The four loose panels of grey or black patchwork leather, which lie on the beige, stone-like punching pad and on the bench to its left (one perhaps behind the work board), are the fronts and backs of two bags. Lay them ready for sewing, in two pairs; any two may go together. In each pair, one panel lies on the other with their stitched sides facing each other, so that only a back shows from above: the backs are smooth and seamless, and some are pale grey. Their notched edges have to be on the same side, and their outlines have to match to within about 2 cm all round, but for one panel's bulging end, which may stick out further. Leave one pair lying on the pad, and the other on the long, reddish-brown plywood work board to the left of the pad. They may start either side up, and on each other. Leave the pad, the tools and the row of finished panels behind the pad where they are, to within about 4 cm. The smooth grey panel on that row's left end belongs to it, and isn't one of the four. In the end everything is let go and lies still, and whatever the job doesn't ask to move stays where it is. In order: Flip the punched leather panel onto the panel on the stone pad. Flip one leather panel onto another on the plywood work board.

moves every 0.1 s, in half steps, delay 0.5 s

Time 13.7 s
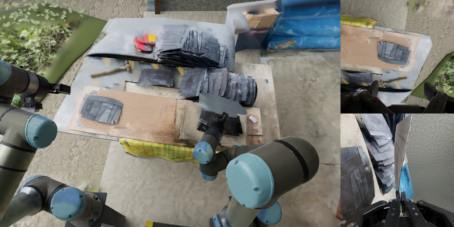C559 R575716383549532581523406524004 L392664373500587550400500499087

hold
R500512500
R500524500
R502532500
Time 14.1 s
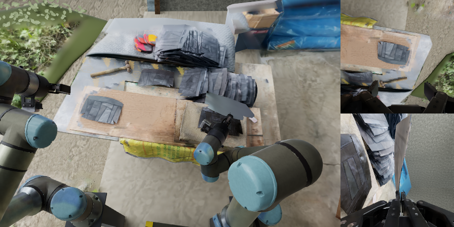C559 R579715380554531579523405522004 L392664373500587550400500499087

R502532500
R502532500
R500534500
R502534501
R502534500
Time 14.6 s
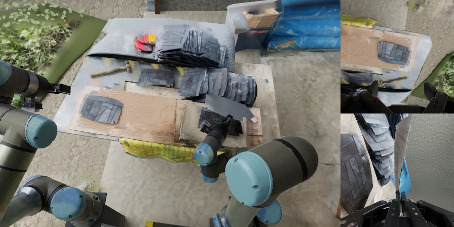C559 R579717380554531579523405521004 L392664373500587550400500499087

R502532500
R500532500
R500532500
R500534500
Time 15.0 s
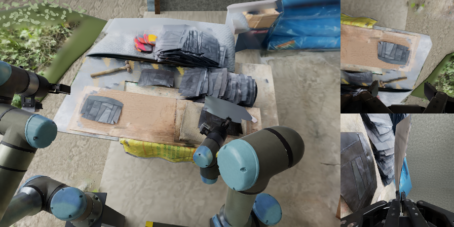C559 R579723380554531579523405521004 L392664373500587550400500499087

R500532500
R500532502
R502532501
R502534501
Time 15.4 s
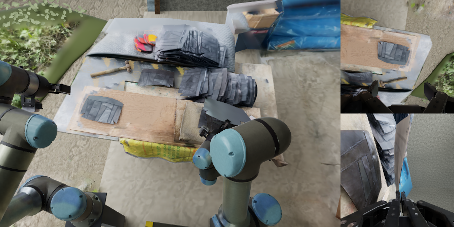C559 R580729380554531579523405522004 L392664373500587550400500499087

R502532500
R500532500
R500526500
R500520500
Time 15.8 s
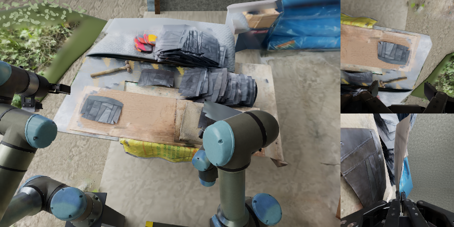C559 R580734380554531579523405522004 L392664373500587550400500499087

R500514498498498500530
R498512499494498499530
R497514497489498499529
R497512497489498499517
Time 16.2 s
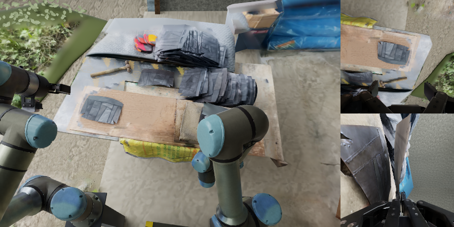C559 R580740380554531579523405522004 L392664373500587550400500499087

R497512495489498499500
R497510497489496499500
R494508491494498499500
R490504484
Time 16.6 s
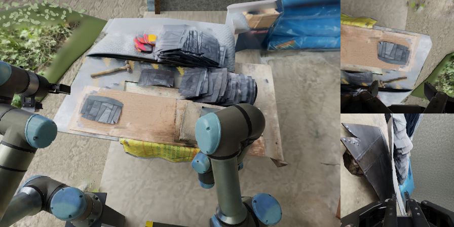C559 R580743380553532578522406524023 L392664373500587550400500499087

R486502479
R486502479
R487502481
R487502481
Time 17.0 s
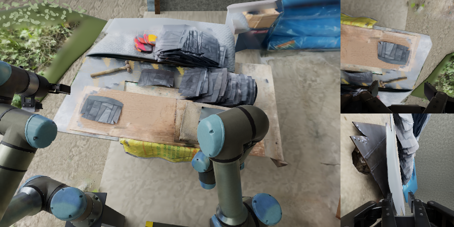C559 R579745379552537577521407531033 L392664373500587550400500499087

R489494482
R487486482
R491478488500500500540
R493474489500500500540
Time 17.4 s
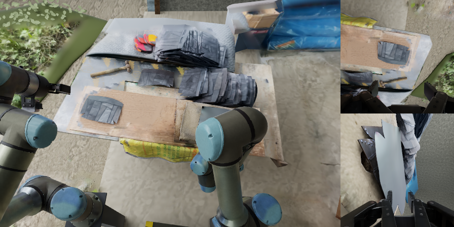C559 R577745376552538577521407531033 L392664373500587550400500499087

R497472495500500500540
R497470495500500500540
R497472497500500500527
R499470496500500500514
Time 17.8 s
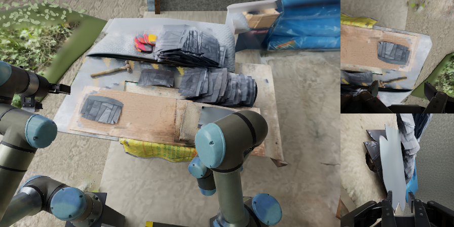C559 R574744372552538577521407531034 L392664373500587550400500499087

R499472496
R500470498
R498472499
R500470498
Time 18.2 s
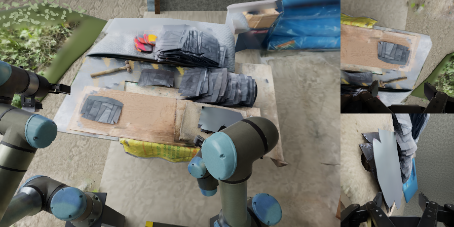C559 R574739371552538577521407531079 L392664373500587550400500499087

R500482498
R500492500
hold
hold
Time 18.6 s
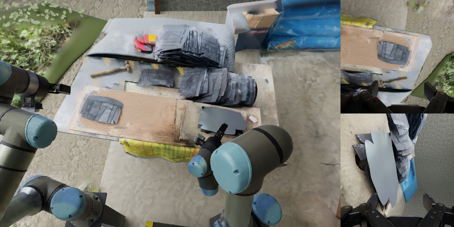C559 R573733371552538577521407531087 L392664373500587550400500499087

L502500508500502502500
L511502526501506504500
L522504554504514509500
L535508584507520513500
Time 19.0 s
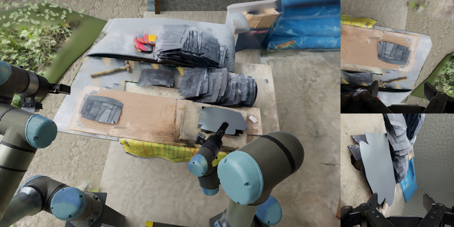C559 R573730370552538577521407531087 L392664373500587550400500499087

L548516610509528518500
L561526631510532522500
L575534646511538528500
L588546656512542532500
L599562661512544534500
L610576660515546535500
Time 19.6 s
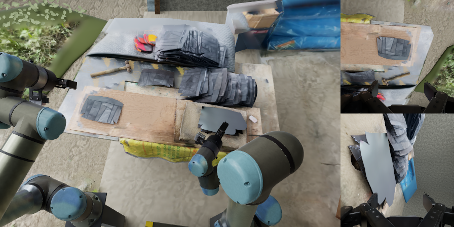C559 R573730370552538577521407531087 L396666384499585553401494509087

L618590654515546537500
L624604643516548539500
L627618630516546541500
L625628615516544541500
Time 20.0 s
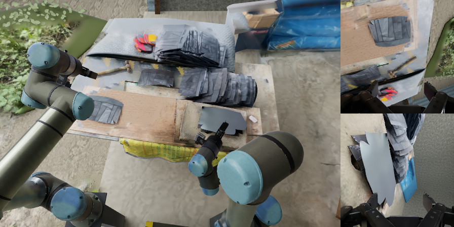C559 R573730370552538577521407531087 L411673411498581559408475531087

L623634597516542541500
L614638579514540540500
L606640561514538540500
L595636544513534538500
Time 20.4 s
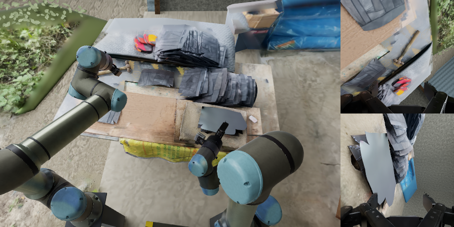C559 R573730370552538577521407531087 L432690439498574567430451552087

L584628531512532534500
L571616520512528530500
L556600511511522526500
L544582504507516521500
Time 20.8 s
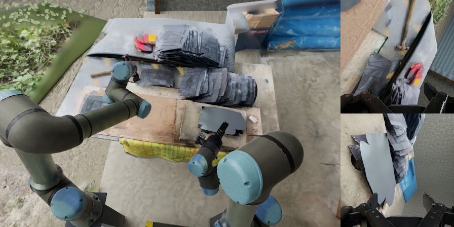C559 R573730370552538577521407531087 L454714456499566575461431561087

L531560499506512515500
L518538500504508509500
L508518498503504503500
L502506500
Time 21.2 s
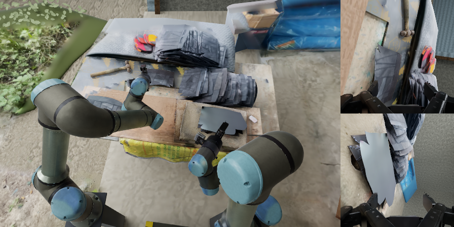C559 R573730370552538577521407531087 L469737462501560580489421560087

hold
hold
hold
L500510502500500500460
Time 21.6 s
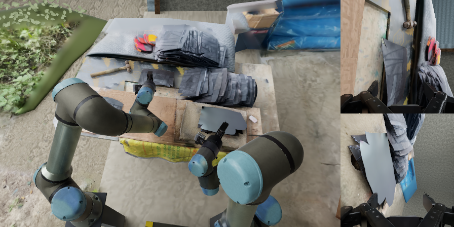C559 R573730370552538577521407531087 L474747462501557582500418557087

L501522506500500500460
L499530506500500500460
L498530507500500500472
L497532505500500500489
L499534504
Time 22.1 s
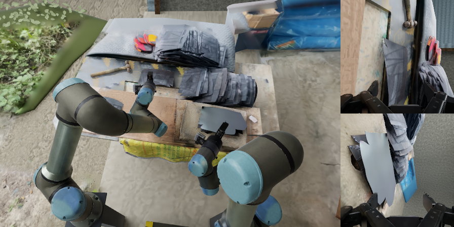C559 R573730370552538577521407531087 L474748462501557582500418557087

L500534502
L500530502
L499522504
L499516506
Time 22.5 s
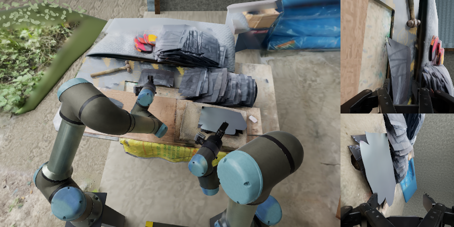C559 R573730370552538577521407531087 L474753462501557582500418557045

L500512508
L500510508
L499506511
L499504513
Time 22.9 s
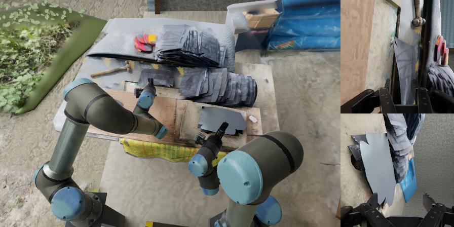C559 R573730370552538577521407531087 L474758463501557582500418557042

L499504521
L499504529
L498504533
L500502533
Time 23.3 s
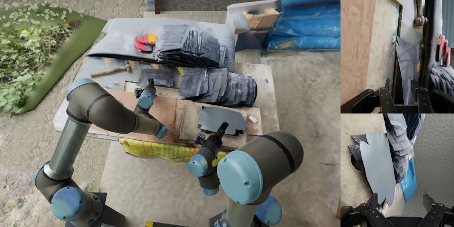C559 R573730370552538577521407531087 L474760464501557582500418557042

L500502527
L499502515499500502460
L499504504499500502460
L498504500500500500460
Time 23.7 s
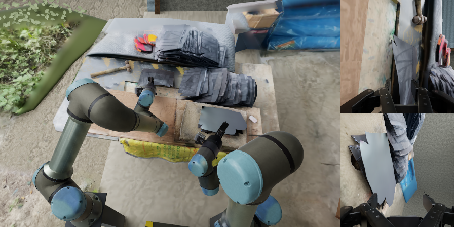C559 R573730370552538577521407531087 L474760468501557582500418557042

L500500500500500500474
L500502500500500500486
L500504498498500500487
L500502498500500500487
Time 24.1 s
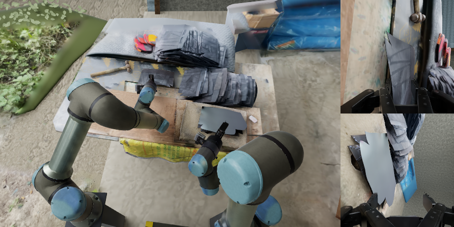C559 R573730370552538577521407531087 L474760472501557582501418557034

hold
hold
hold
hold
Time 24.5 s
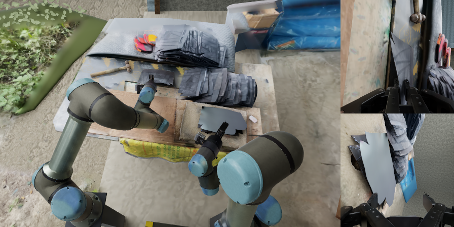C559 R573730370552538577521407531087 L474760472501557582501418557013

L500496500
L500490500
L500478500502500500490
L500468500506500501490
L500462500508500500490
L500468500508500500489
L500468500506500499491
L502466500508500498493
L501462498508500500494
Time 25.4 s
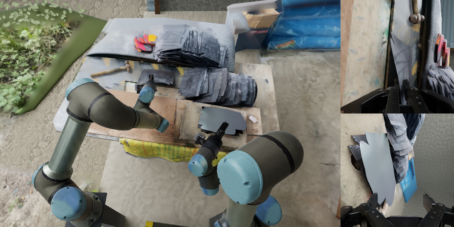C559 R573730370552538577521407531087 L474758472501557582501418557011

L501466498508500500495
L500466498508500500500
L500462498508500498500
L499460496508500498500
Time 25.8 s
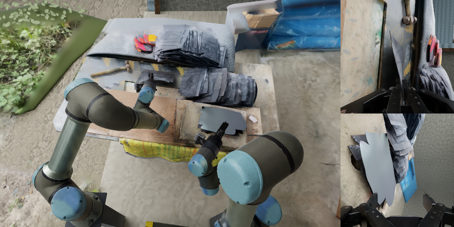C559 R573730370552538577521407531087 L474753472501553585501415553005

L501464498508500498497
L501464496508500500497
L501464494508500500497
L500460492508500500497
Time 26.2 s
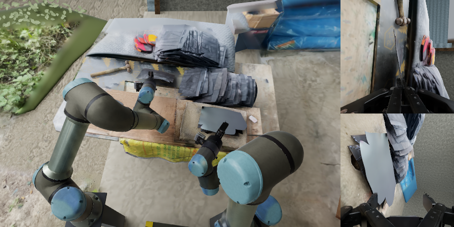C559 R573730370552538577521407531087 L474748471501550587501413550003

L501466494508500498497
L500466492508500498497
L500468490508500498497
L499466486508500498497
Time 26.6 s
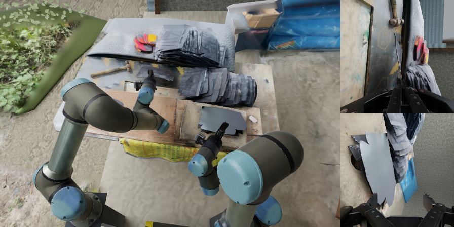C559 R573730370552538577521407531087 L474743471501546589501411546002

L498468484508498498497
L500470482508498498497
L501472479508500500497
L501480485506500499497
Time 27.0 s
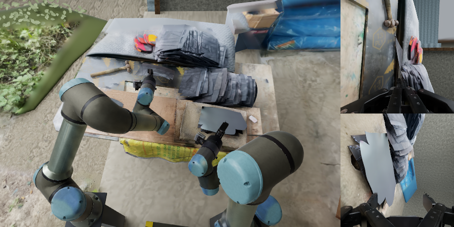C559 R573730370552538577521407531087 L474738469502542591501409542002

L498486492
L499490496504500499497
L499490496
L501490496
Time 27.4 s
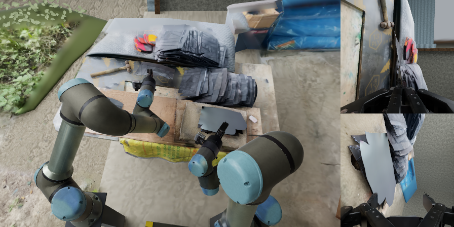C559 R573730370552538577521407531087 L474733466501538592501408538002

L499494496
L499492494
L499490494503498497497
L499490496
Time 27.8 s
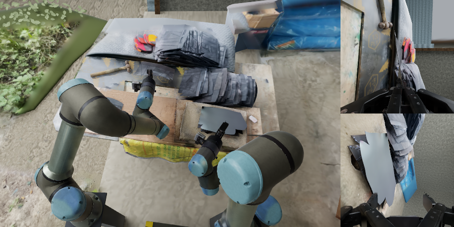C559 R573730370552538577521407531087 L474732464501536593501407536002

L501490496
L499496496
L500494498
L498494500
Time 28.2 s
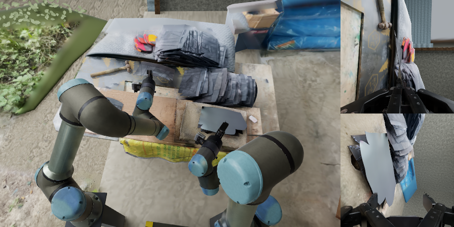C559 R573730370552538577521407531087 L474731463502536593501407536002

L500492502
L500492502
L500492502
L500494500
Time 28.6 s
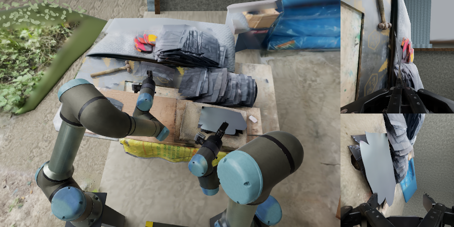C559 R573730370552538577521407531087 L474731462501535594501406535002

hold
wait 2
L500500500501486463497
L500500500500472424497
L500502500499462397497
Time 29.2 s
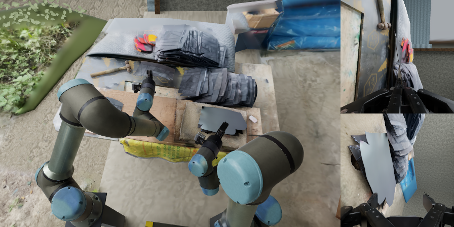C559 R573730370552538577521407531087 L474730462501535594500406535002

L500504500497464398497
L500504500497464398497
L500504500497464398497
L498504500497462398497
L498504500497462398497
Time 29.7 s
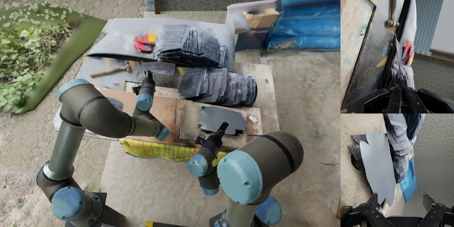C559 R573730370552538577521407531087 L474730462501534594469411532002

L498506500499462397497
L498506500499462397497
L500504500497462398497
L500504500497462398497
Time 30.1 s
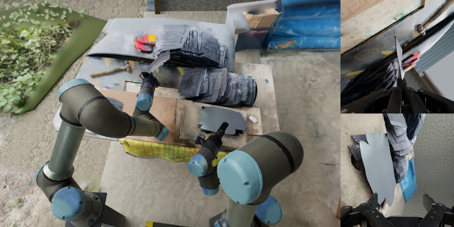C559 R573730370552538577521407531087 L474729462502534594415451519002

L500502500497462398497
L500500500499462397497
L502504500499464397497
L500502500499464397497
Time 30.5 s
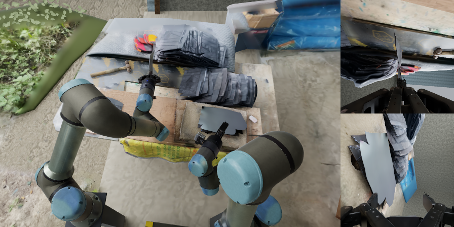C559 R573730370552538577521407531087 L474730462501534594401516496002

L500504500498476435497
L500504500498490474497
hold
hold
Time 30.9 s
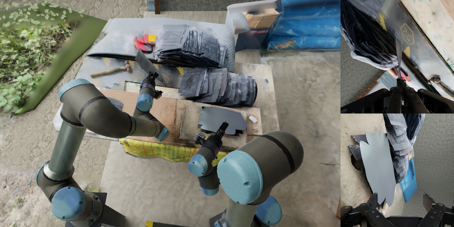C559 R573730370552538577521407531087 L474730462501534594436572474002

hold
hold
L492504500
L465512500499502496497
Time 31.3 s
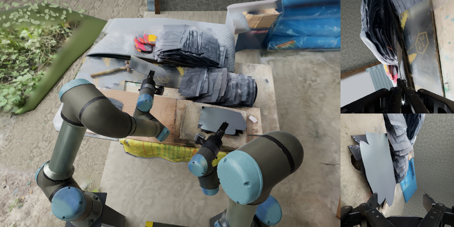C559 R573730370552538577521407531087 L474730462501534594470590468002

L427526497496506493497
L388538488493508487497
L362540474492510485497
L343538454494512483497
L333534434496514483497
L333526409497516480497
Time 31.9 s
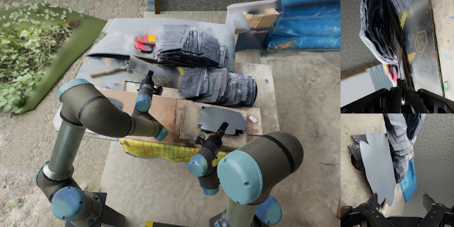C559 R573730370552538577521407531087 L470731462502535594470590467002

L342514386499516480497
L358500368499516480497
L379490359502516481497
L401482358504516484497
